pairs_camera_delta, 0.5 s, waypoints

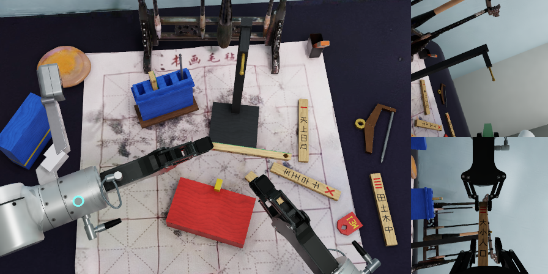R 76 68 626, -61 -79 8, 11 -18 -98, 28. L -5 12 628, 92 -35 19, 14 -15 -98, 18. Camera 808, 0 -41 -91

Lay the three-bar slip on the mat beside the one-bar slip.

R: position x=+0 y=+1 z=+0 rotation rx=-0.1 ry=+0.0 rz=+0.1 grip=+2 | L: position x=+1 y=+6 z=-1 rotation rx=-1.4 ry=+1.4 rz=-1.9 grip=-18
